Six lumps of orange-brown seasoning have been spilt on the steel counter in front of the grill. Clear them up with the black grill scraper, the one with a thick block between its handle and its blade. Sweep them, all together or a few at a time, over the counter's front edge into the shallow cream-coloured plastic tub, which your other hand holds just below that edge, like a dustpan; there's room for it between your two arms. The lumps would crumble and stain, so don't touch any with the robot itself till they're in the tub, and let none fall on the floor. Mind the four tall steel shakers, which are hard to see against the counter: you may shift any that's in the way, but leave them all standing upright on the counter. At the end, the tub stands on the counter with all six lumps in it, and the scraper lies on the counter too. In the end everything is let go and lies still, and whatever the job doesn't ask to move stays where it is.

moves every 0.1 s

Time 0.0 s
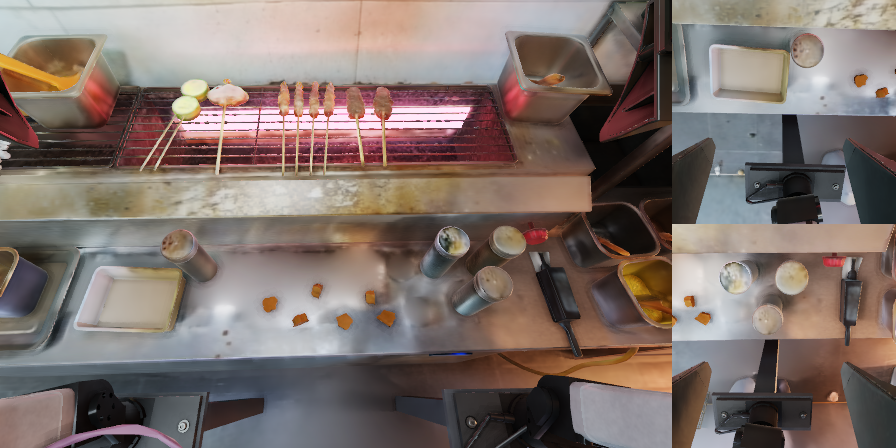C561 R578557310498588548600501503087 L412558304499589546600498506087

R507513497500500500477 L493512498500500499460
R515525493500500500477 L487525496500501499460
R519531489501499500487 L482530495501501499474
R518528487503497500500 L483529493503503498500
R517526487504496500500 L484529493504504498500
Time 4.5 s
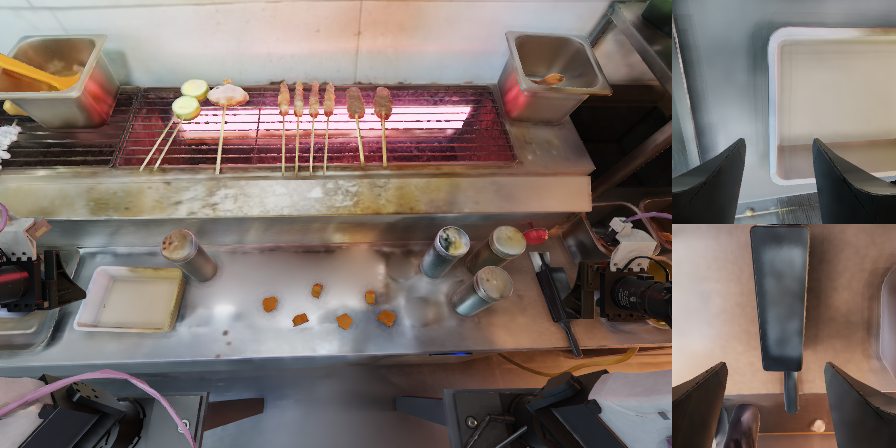C561 R621652291498588547600501503065 L371652291514587546599485499045

R497500503 L499499503
R498500502 L500499502
hold
hold
hold
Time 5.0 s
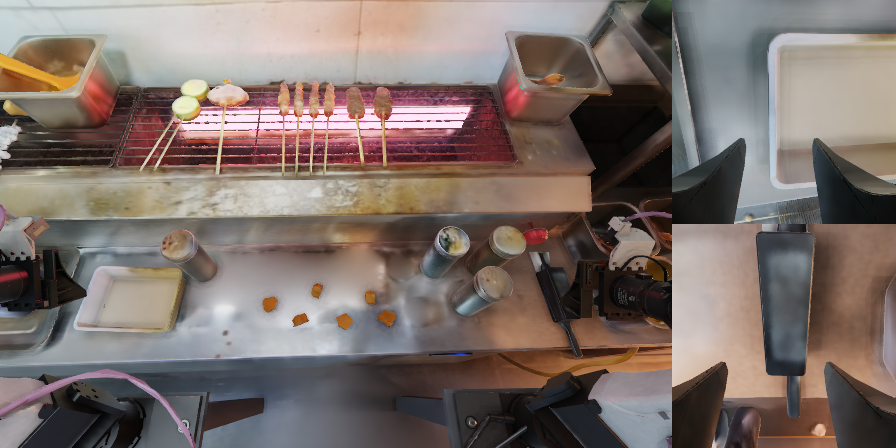C561 R620652292497587549600502504065 L371651292514586548599484499045

hold
R501509508 L500512499
R503519516 L500524499
R501526516 L505532497
R505526514 L508533496
R510517512 L507530497
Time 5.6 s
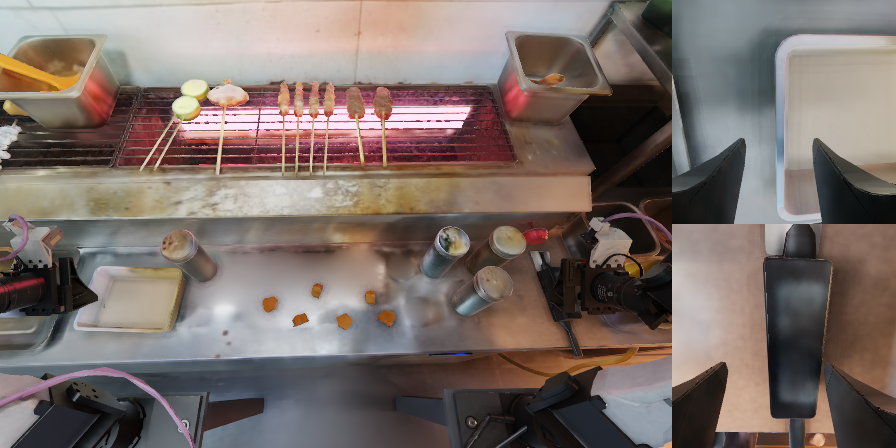C561 R619661296495587549600503505065 L371661292513586549599486498045

R507515507 L507528498
R508506505 L507520498
R511501506501501497500 L506512498
R512498506501501497460 L503505500499500499460
R511498505500501497460 L502502501499500500460
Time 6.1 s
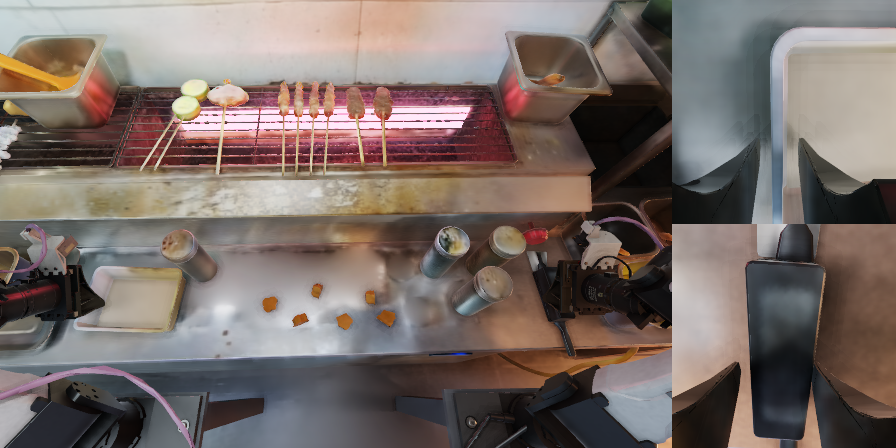C561 R618665297494587549600504505047 L372668291514586549599485498026

R511497505500501497460 L502502501499500500475
R511497505500501497463 L502502501
R510498504500501497463 L502501501
R507498503500501498463
R503487495 L498491493
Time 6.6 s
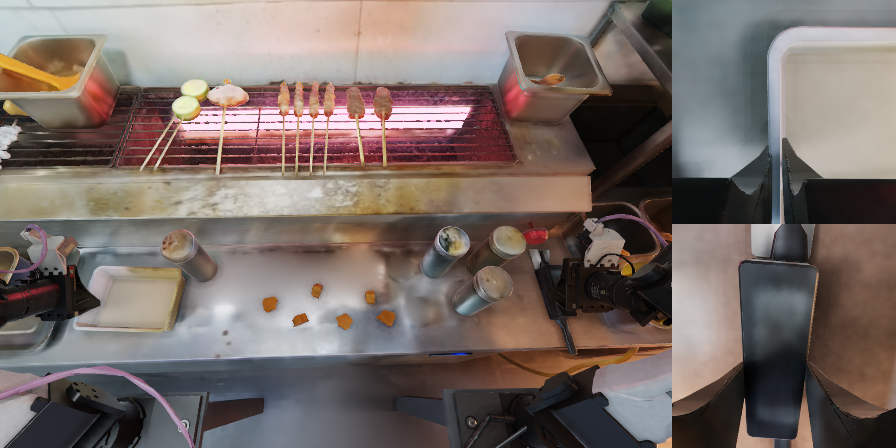C561 R620664297496587548600503504038 L372668291514586549599485498004

R501476490 L496481485
R502459486 L495466479
R505447485503500496490 L489453478502501503498
R500441485504499496490 L488443484504501506498
R495440487503498497490 L492439486505502506498
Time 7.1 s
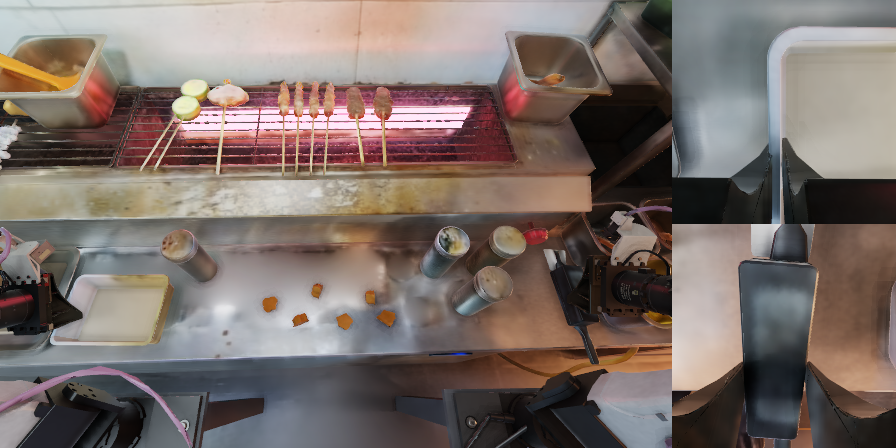C561 R618647291494589545600505502038 L373655282517587546598481500004

R493443493504498497490 L500435489505502505498
R496445499505498496490 L504432491505502505498
R504461506506499495490 L500452498505502505498
R507476507506499495490 L493471503505501505498
R505489505504499497490 L491486505504501503498
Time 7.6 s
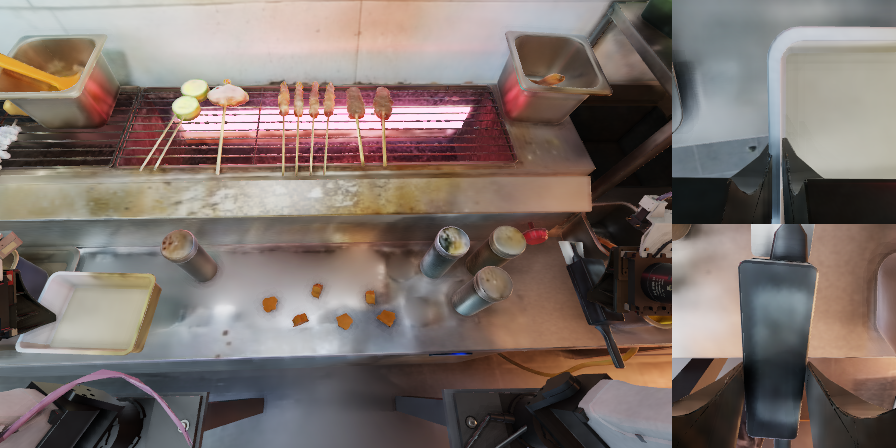C561 R616633289496588546600503503038 L377639278516587546598482499004

R502492503503499498490 L492488505504500503498
R502492503503499498490 L491488505504500503498
R502492503503499498490 L492488505504500503498
R502493503503499498490 L492489505504500503498
R502495502 L494491504503500502498
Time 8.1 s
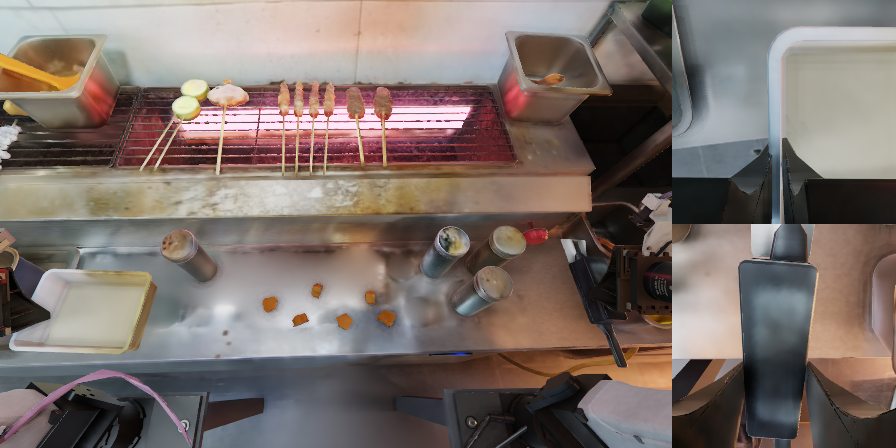C561 R616632290497588548600502503038 L375637278515587548599485498004

R501497501 L497495502
L499498501
hold
hold
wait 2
R496491499500496500490 L515497500
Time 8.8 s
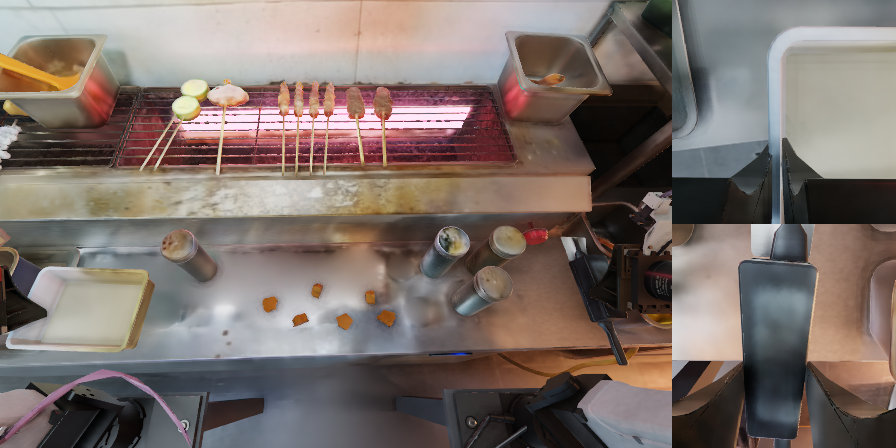C561 R616631290496587548600502505038 L374635279514586549599485498004

R492482498500492500490 L529493501500498500498
R491474499501488499490 L544493500499497499498
R496479502502489498490 L541500499498497496498
R490482503503486497490 L541503497497496496498
R481483502502483498490 L544503496496495496498
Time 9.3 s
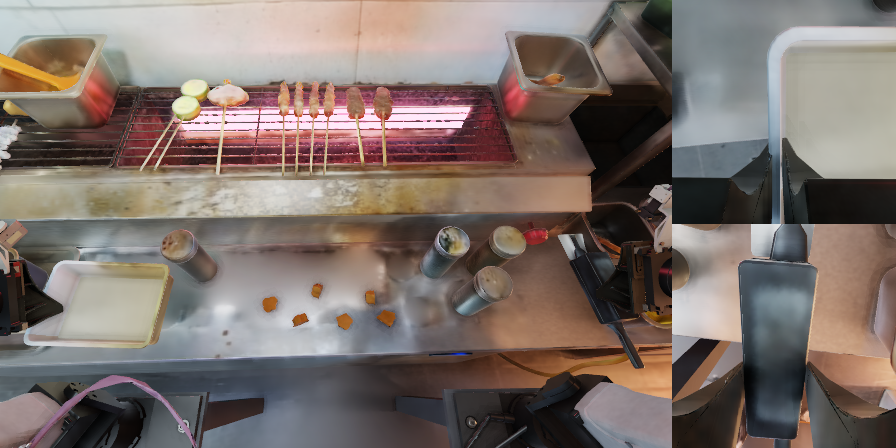C561 R611623288488588547598504517038 L386630280511585551599488498004

R479483502501483499490 L544502497496496496498
R473486506502480498490 L541503496496495496498
R466492507502479498490 L543506494495494496498
R471497505502483499490 L535509492494494496498
R467502502500485500490 L532509492494494496498
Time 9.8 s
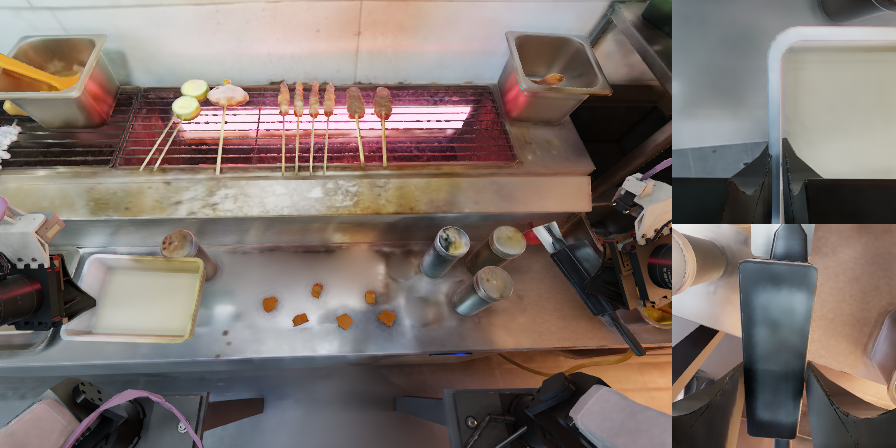C561 R601616290481587546592499540038 L400627282510584553599489499004

R459508498498485502490 L533510491494494495498
R450510496497484503490 L538510491494494496498
R448512493496487503490 L537510491494494496498
R449512491495490503490 L535511491493493496498
R459513490495495503490 L528512490493492497498
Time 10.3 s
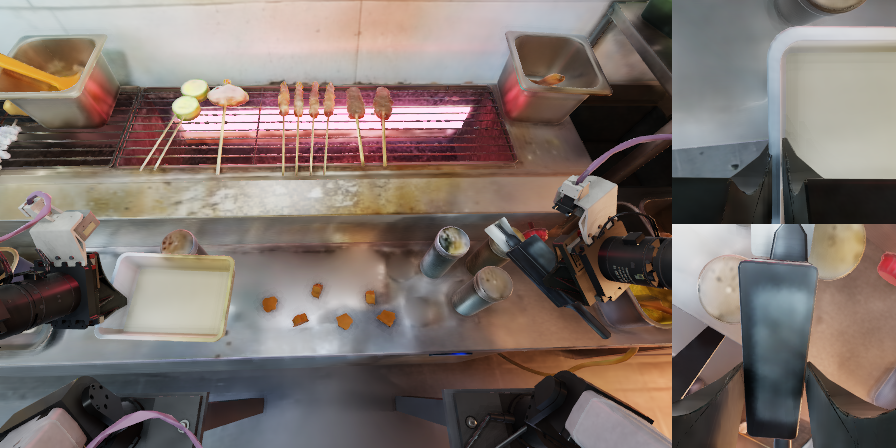C561 R583615292470585543579497561038 L414626282512584554599487498004

R462513489494499503490 L527513489493492497498
R460514489493500502490 L528514489493492498498
R471514489493502501490 L520514490493492498498
R472514489493503501490 L518513490493491499498
R470515489493503500490 L519513491493492500498
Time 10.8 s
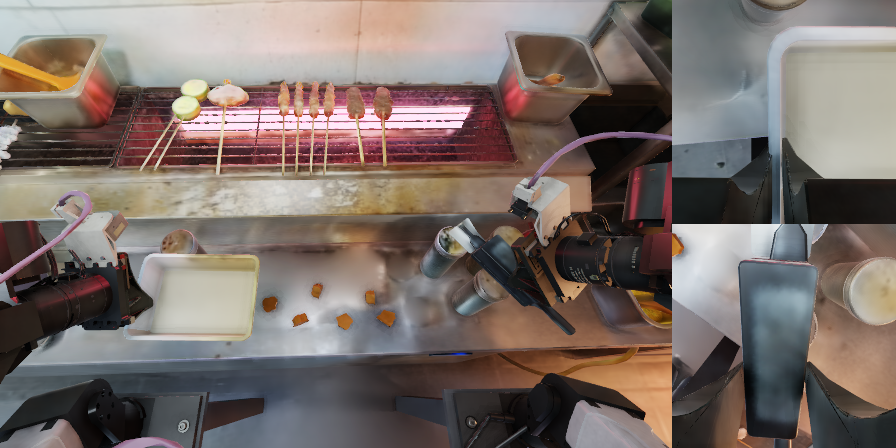C561 R568615292466585541574498567038 L425626282513584553599486499004

R463516489493501500490 L524513491494493500498
R463517490493501500490 L524513491494492501498
R465523491492501499490 L521513492495490501498
R466528492492500498490 L518512493496489502498
R477528492492502497490 L510512495497489503498
